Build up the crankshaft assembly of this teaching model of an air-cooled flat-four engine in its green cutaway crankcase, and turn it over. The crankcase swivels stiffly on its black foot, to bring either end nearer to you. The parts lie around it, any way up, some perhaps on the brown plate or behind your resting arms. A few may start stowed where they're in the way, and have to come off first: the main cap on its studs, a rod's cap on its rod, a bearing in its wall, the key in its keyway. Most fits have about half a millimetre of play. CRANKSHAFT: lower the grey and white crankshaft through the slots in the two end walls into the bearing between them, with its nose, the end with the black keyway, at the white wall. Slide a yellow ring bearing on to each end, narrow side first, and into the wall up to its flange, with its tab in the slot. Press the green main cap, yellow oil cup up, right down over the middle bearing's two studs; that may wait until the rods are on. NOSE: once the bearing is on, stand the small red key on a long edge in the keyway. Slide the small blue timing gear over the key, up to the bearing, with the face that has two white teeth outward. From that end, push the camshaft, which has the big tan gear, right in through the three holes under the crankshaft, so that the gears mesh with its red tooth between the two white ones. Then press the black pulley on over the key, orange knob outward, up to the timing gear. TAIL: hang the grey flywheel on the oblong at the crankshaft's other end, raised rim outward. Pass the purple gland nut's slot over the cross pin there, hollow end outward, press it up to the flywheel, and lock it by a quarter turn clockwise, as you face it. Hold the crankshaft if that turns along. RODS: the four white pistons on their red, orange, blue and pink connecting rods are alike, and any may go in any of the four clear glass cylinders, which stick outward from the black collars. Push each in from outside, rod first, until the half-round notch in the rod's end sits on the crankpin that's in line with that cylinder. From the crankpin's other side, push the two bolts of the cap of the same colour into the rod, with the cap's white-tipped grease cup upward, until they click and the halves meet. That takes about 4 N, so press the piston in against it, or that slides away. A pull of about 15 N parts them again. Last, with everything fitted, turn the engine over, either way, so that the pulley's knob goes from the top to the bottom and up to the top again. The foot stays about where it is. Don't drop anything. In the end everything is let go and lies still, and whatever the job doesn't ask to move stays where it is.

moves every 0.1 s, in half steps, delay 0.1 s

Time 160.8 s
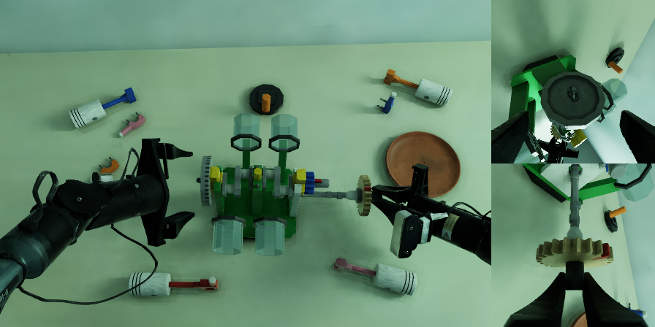C563 R561700334436551558502426567018 L477676328553571547498445584096

R482498501
R484498500
R500500500
R500500500500500500490
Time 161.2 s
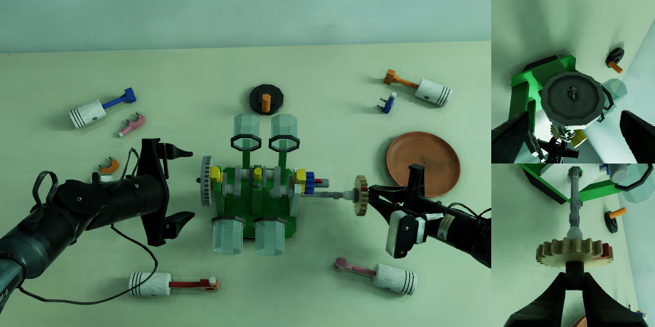C563 R560700334437551558502426567018 L477676328553571547498445584096

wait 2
R500498498
R500494498
R499494496
R497496496500498502490
R493498495
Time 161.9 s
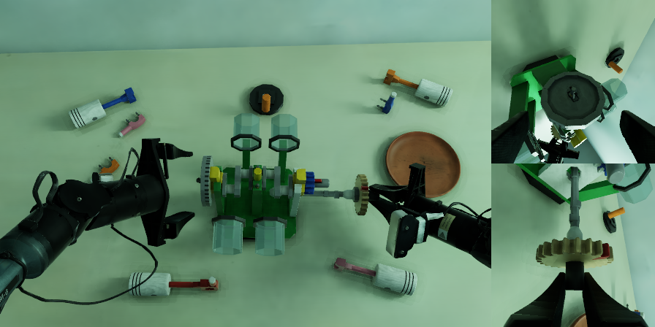C563 R560699334437551559502426567018 L477676328553571547498445584096

R491500495498496502490
R487502496
R484502498
R482502499
R482502499
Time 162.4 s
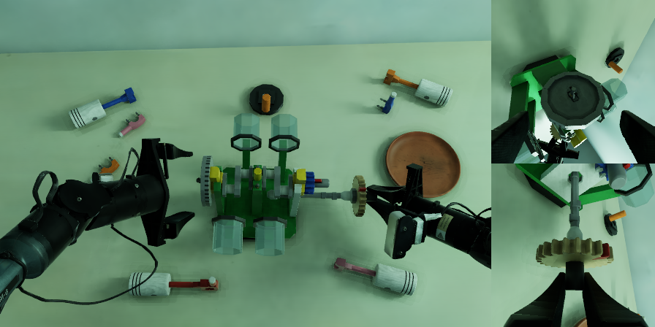C563 R558699333436551558501426567018 L477676328553571547498445584096

R482504499
R486504500
R486502500
R484504500
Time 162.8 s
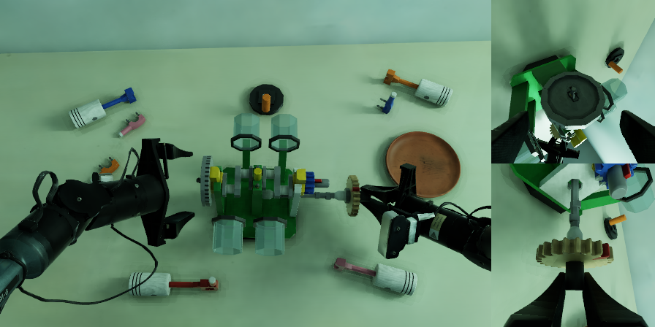C563 R556699333435550557502426567018 L477676328553571547498445584096

R486504500
R486502500
R484502500
R484502498
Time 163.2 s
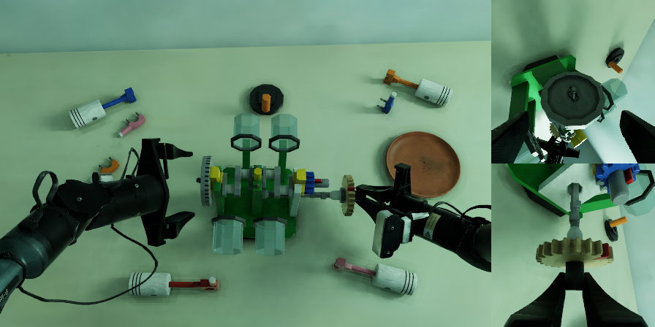C563 R553699333436551557502426567018 L477676328553571547498445584096

R484502498
R484502498
R486500500
R486500500
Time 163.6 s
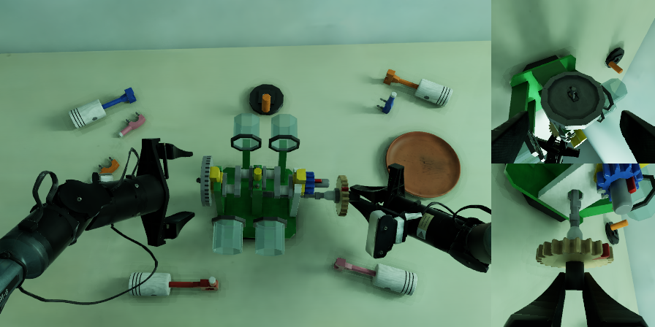C563 R551700333436551557502426567018 L477676328553571547498445584096

R484500500
R486500500
R484500500
R484500500
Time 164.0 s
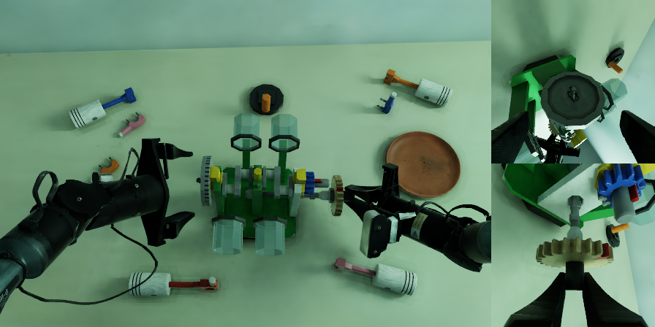C563 R548700333436551557502426568018 L477676328553571547498445584096

R486500500
R486500500
R484500500
R486500500
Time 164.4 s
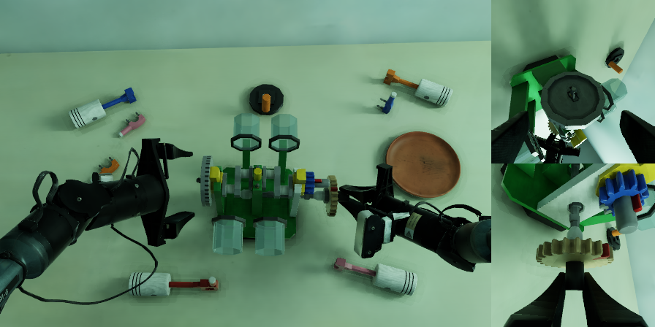C563 R546700333436551557501426568018 L477676328553571547498445584096

R486500500500498502490
R484500500
R486500502
R484500502
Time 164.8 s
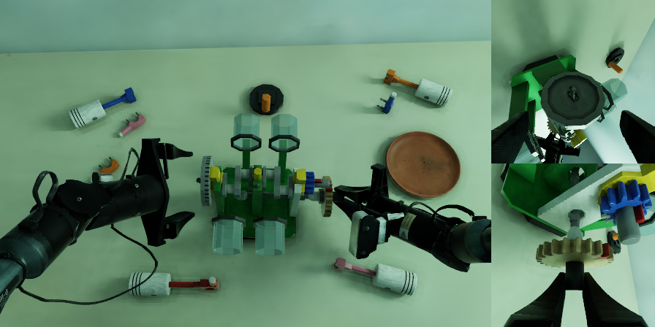C563 R543700333435551557501426567018 L477676328553571547498445584096

R482500503
R482500503
R480500501
R478500501
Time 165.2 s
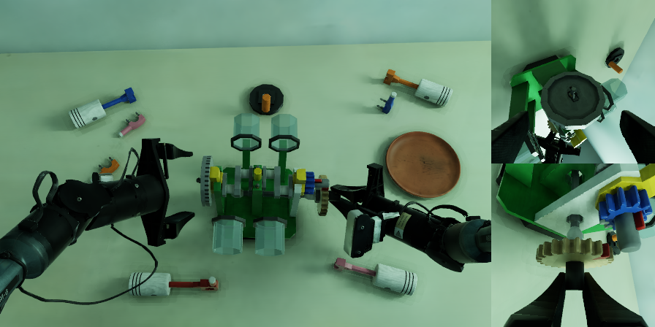C563 R542700333436551557503426568018 L477676328553571547498445584096

R480500501
R482502501
R500500500500500500490
R500500500
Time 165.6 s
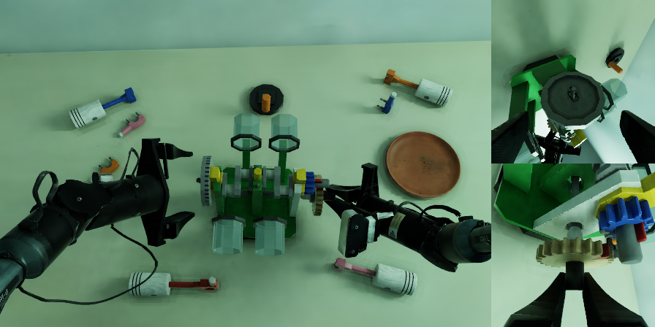C563 R540699333436550557503426568018 L477676328553571547498445584096

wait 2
R504500499
R510500501502498498490
R508500501
R506502501
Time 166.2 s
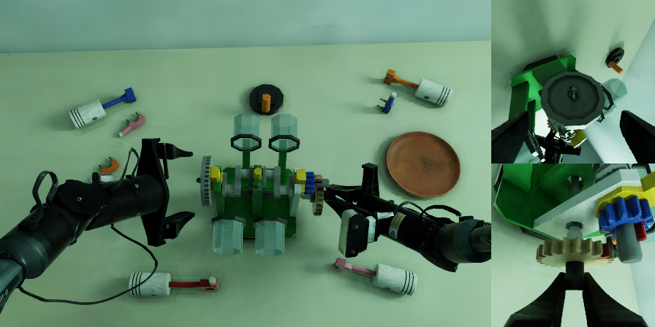C563 R540700334436551557503426568018 L477676328553571547498445584096

hold
hold
hold
hold
hold
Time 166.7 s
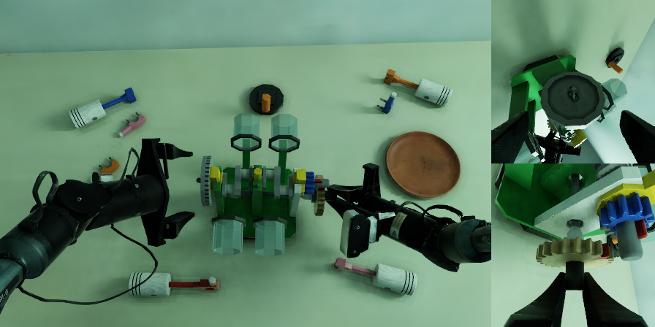C563 R540700334436551557502426567018 L477676328553571547498445584096

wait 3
R496500503
R494500503
R490500501500498500490
R488498500
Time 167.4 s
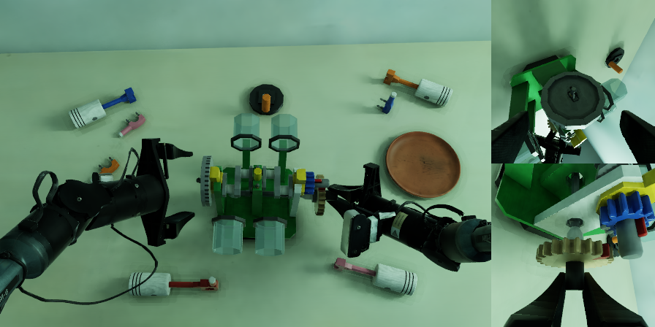C563 R541700334436551557502426567018 L477676328553571547498445584096

R488498500
R486500500
R486500500
R486500500
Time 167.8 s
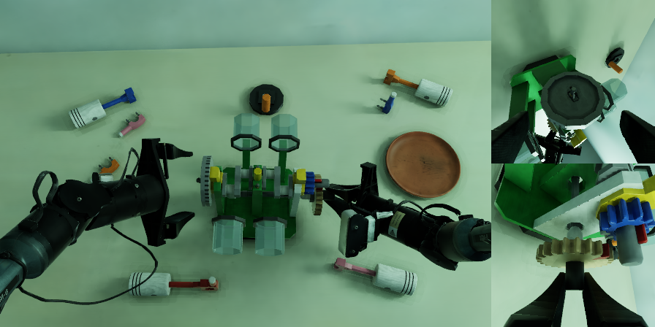C563 R539699334435551557501426567018 L477676328553571547498445584096

R488500500
R488500500
R484502498
R482500501
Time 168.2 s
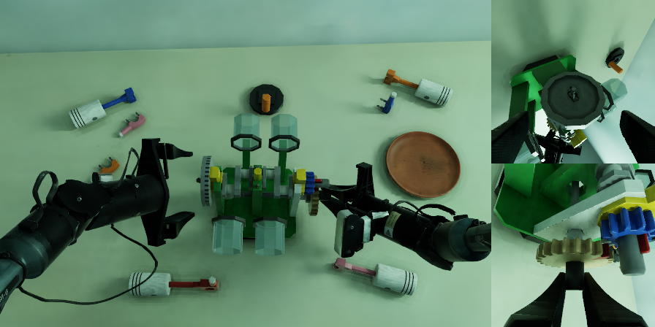C563 R537700334435551557501426567018 L477676328553571547498445584096

R484500500
R482500501
R480500499
R482500499
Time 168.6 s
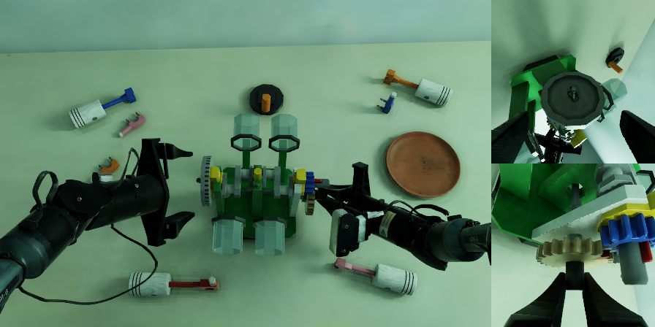C563 R536700334436551557501426567018 L477676328553571547498445584096

R488500500
R492500499
R492500499
R494500499
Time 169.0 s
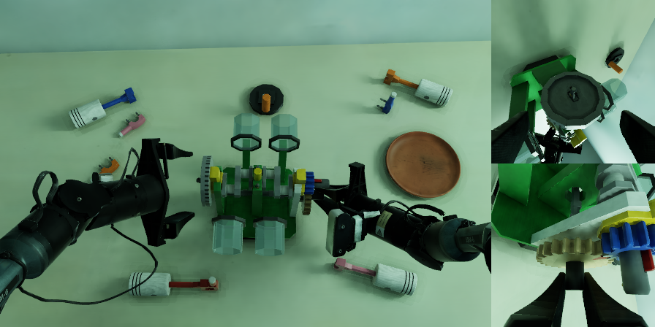C563 R534700334436551557501426567018 L477676328553571547498445584096

R494500499
R496500499
hold
hold
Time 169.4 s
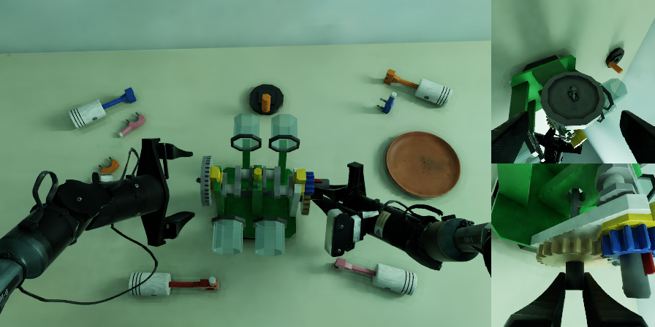C563 R534700334436551557501426567018 L477676328553571547498445584096

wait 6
R498500498500498500514
R498500498500498500509
R498500500502498500506
R507500503
R507500503
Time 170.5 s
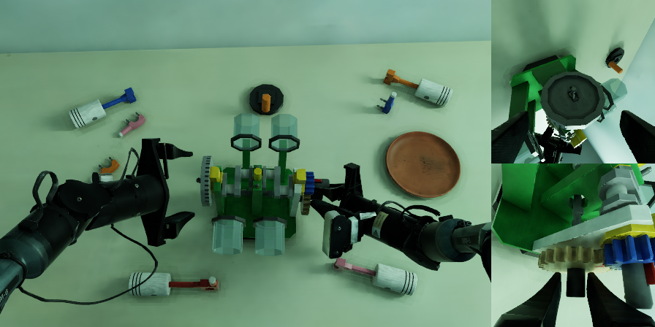C563 R532699333434551556500426567027 L477676328553571547498445584096

R507502503
R518496495 L473512508503504510480
R527488488 L446524516507508519480
R526486482498502500500 L444526516507508521490
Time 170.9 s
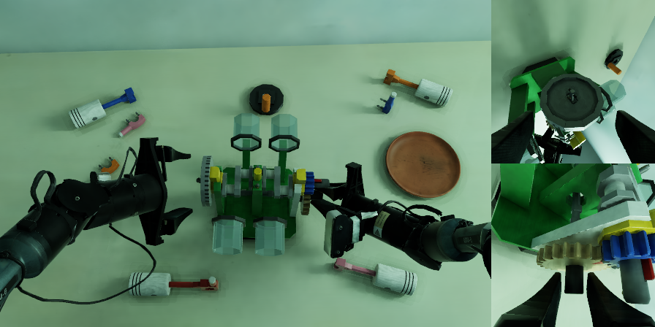C563 R534699333435550557500425566027 L475676329552571548499444583082

R527478478 L437534513505512523479
R531474475494502503500 L431540510504514526479
R531476475494502503500 L430540508504514526490
R523476507487506508500 L428540504502516526481
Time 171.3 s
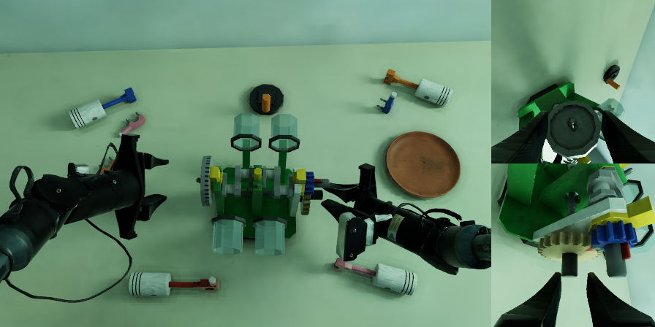C563 R538695331434550557501425566027 L464680332545574550509441580057

R516476538480510513500 L423542501502516526482
R510472557478512515500 L429540498499516524491
R514470567478514513500 L428540494499518524500
R517474572476518514500 L428542490499518524500
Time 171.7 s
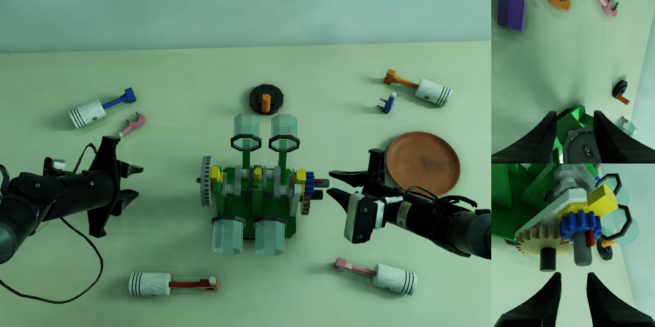C563 R540690337433549555509431572027 L451684333538579549522441578039

R520480572475518512500 L430540490499518522500
R523482573475520512500 L429542486497518523500
R525480575477522511500 L428546480495520521500
R527480573479522509500 L430544480495520521500
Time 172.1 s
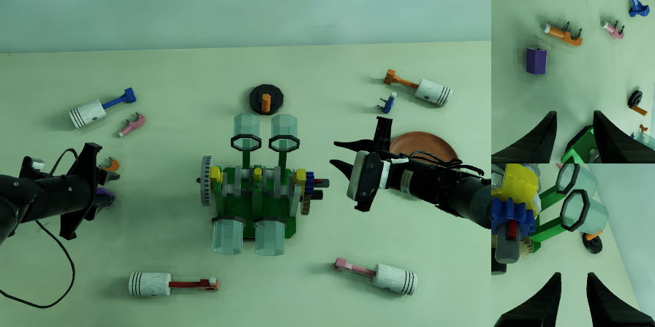C563 R542685350434550555520441578027 L439689332532583547535444575039

R523484577479524511500 L447550485496518517500
R518488582480524515500 L465558493496514513500
R515490579480522517500 L475558497495512511500
R503500578481520521519 L486540500497506507500
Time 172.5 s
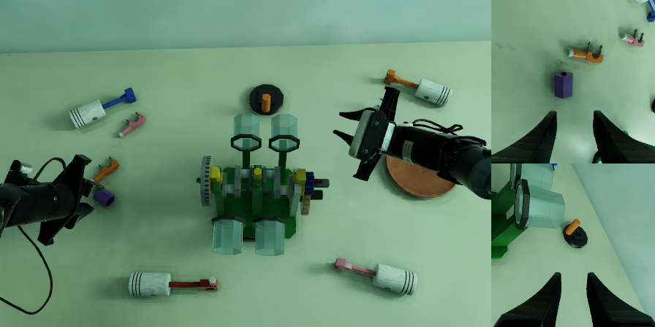C563 R544682363436551557533451581027 L431697330529586542547449572039

R491510580479518525519 L490522501
R487512565483514523509 L494512501
R469522553483508525521 L496510499
R454530547486504528521 L496510499
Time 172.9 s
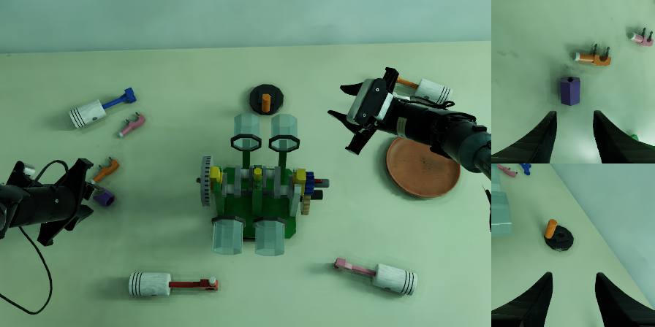C563 R544684375435549558546464581051 L430699330529587541550450571039

R451530541488502528509 L496510499
R447536536488502530521 L496508499
R444540532488502532521 L498504498
R444540530490500532509
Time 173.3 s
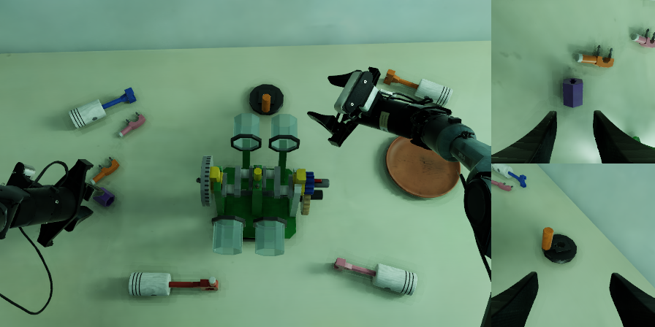C563 R537691382429543555551477583081 L430700330528587541550451571039

R442544529490500532500
R445542526492502529500
R449536524494502527500
R460526518495502521500
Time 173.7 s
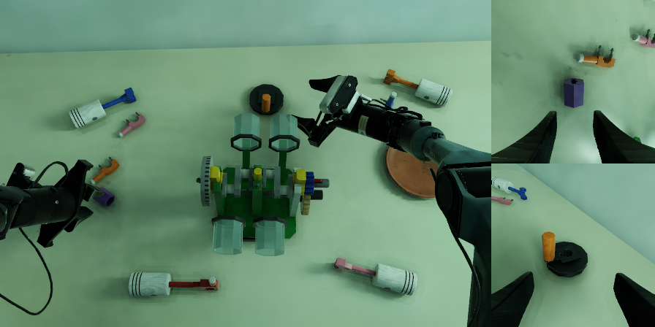C563 R528701386423534553553490584086 L430700330528587541549451572039

R466514519498502516500
R470506518500502512500
R472504516499502510500
R476502514499502508500
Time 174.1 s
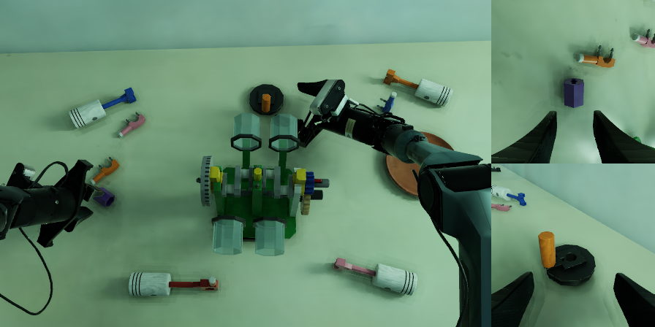C563 R523705389420529553554495584086 L430700330528587541549451572039

R479502511499502506500
R481500511499502506500
R481500511499502504500
R481500511499502504500
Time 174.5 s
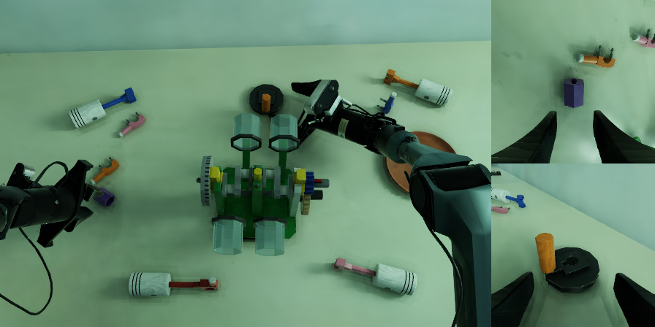C563 R520707390420527553554497584086 L430700330528587541549451572039

R485500510
R491498507
R495498507
R497496507
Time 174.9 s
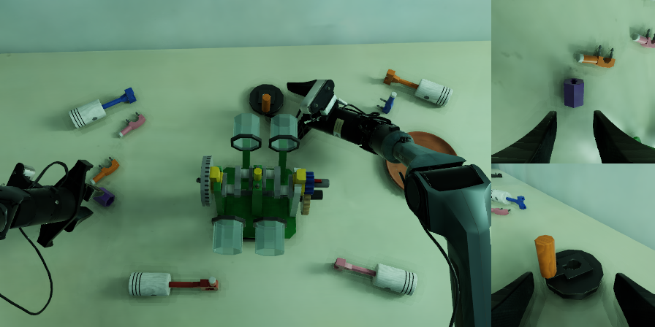C563 R518708391419526552554498584086 L430700330528587541549451572039

R499496506
R499496504
R499496504
R499496504
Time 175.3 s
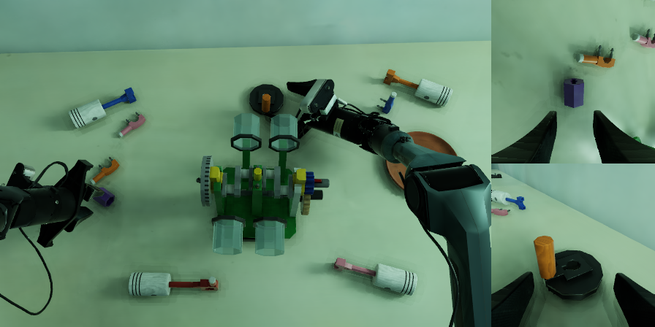C563 R518707391419526553554498584086 L430700330528587541549451572039

R498498502
R500496502
R500496502
hold
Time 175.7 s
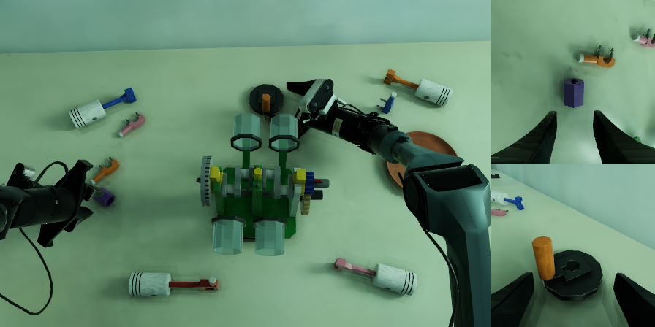C563 R517708391420526553555499584086 L430700330528587541549451572039

R500496502
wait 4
R487502506500500502500
R475508512
R467512513
R477518505
R482520505
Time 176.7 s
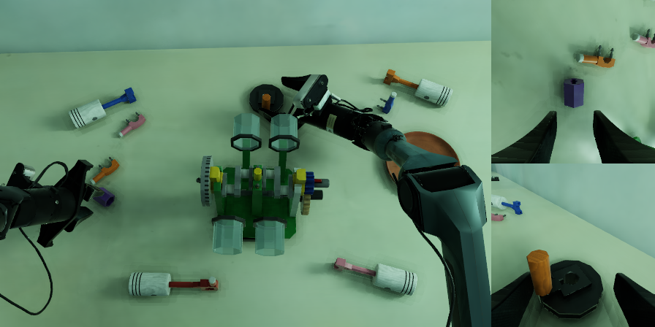C563 R514707393419525554555498584086 L430700330528587541549451572039

R487518506496500503500
R487516510
R487518508
R490516503
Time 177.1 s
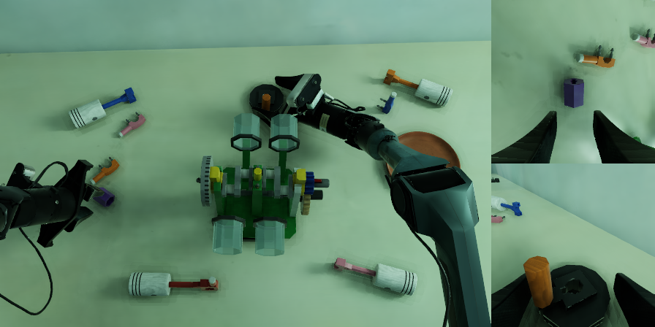C563 R511707395419524554555499584086 L430700330528587541549451572039

R490516501
R486518502
R488518504
R492516499
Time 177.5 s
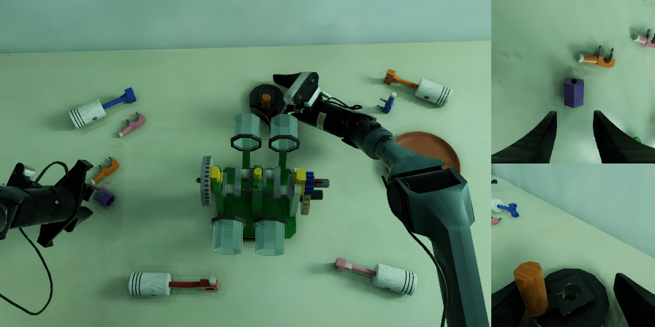C563 R510708397419524554555499583086 L430700330528587541549451572039

R497516496
R499516496
R499514496
R499514496
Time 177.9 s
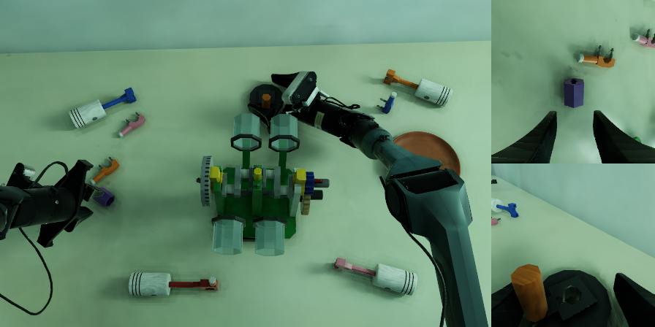C563 R509708397419524554555499583086 L430700330528587541549451572039

R499512496
R500508498
hold
R500502498500500500485
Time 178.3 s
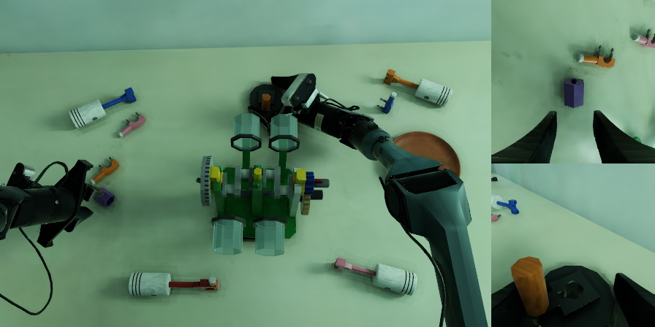C563 R509710396419525553555500583086 L430700330528587541549451572039

R500500500500500500485
R500500500500500500493
hold
hold
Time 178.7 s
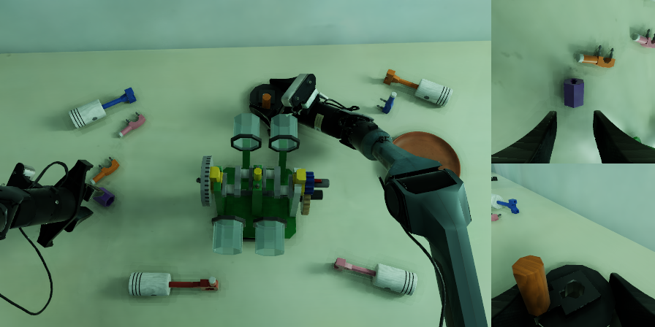C563 R509710396419525553555500584074 L430700330528587541549451572039

hold
R500500500500500500460
R500500500500500500460
R500500500500500500460
hold
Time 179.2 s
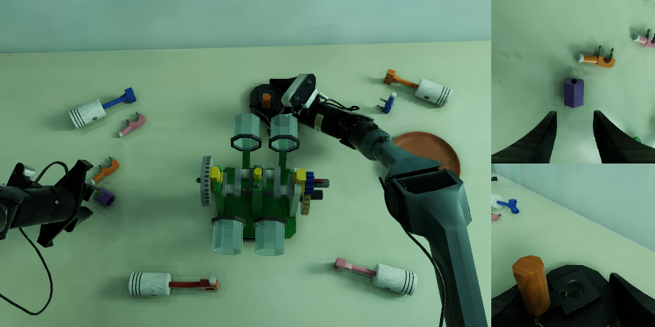C563 R509710396419525553555500584074 L430700330528587541549451572039

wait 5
L505516507
L508528513
L508534515
L510524511
L510518511
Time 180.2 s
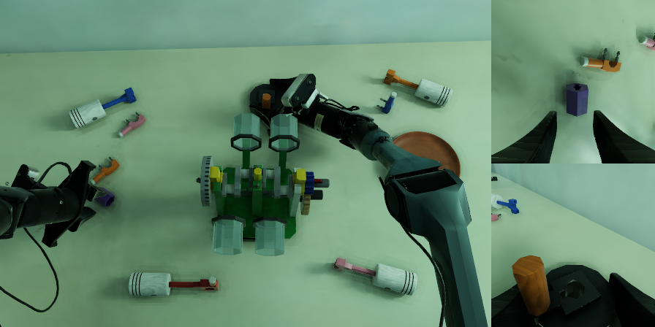C563 R509710396419525553555500584074 L430705331528587541548451572039

L510518511
L510518511
L508516511
L508510511
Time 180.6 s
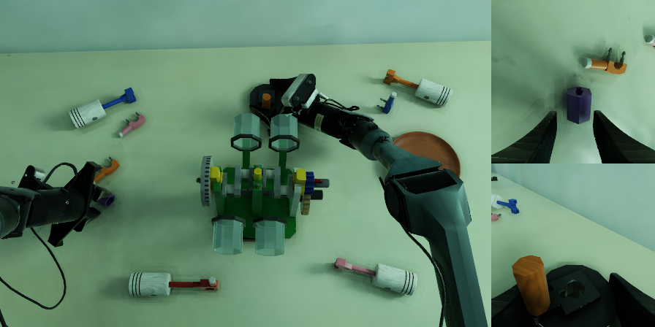C563 R509710396419525553555500584074 L431708332528587540548451573039

L508510511
L508510513
L506508513
L504504512
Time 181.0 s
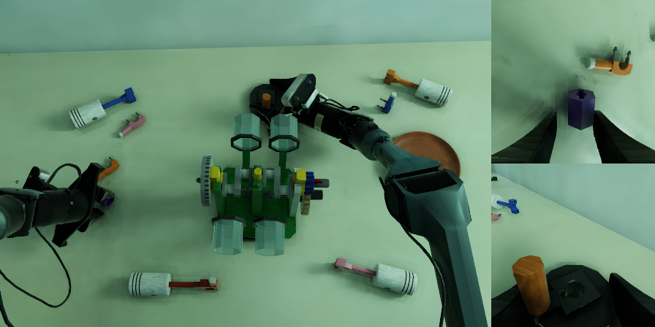C563 R509710396419525553555500584074 L432710333528587540548451573039

L503498510
L501496510
L501498510
L503498510
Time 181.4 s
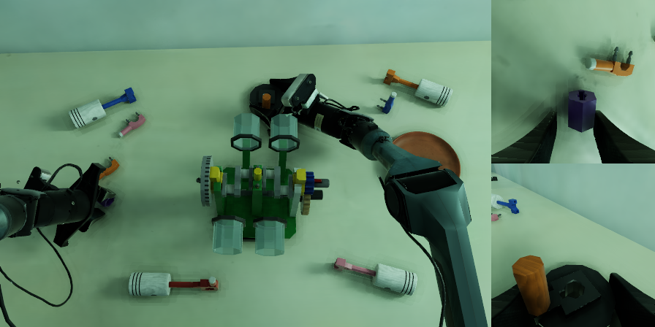C563 R509710396419525553555500584074 L432711333528587540548451573039

L501498508
L501498506502500502484
L501498504502500502484
L500498502502500502492
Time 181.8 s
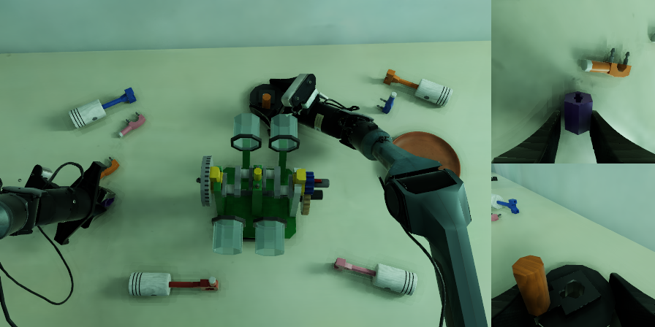C563 R509710396419525553555500584074 L432711334527587541549451572029

hold
hold
hold
L502500498500500500474
